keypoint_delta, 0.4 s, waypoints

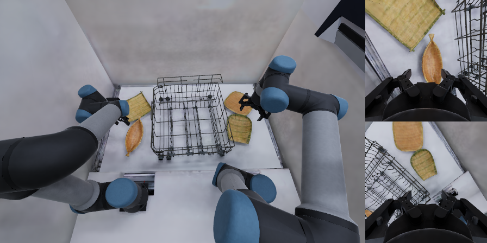R 329 619 426, -1 100 -1, 76 1 -65, 85. L -378 812 489, 30 95 -7, 92 -31 -24, 85. Camera 934, 0 85 53, 100 1 0

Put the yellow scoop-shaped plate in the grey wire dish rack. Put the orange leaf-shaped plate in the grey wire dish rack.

R500500500 L484523495507495505507501495
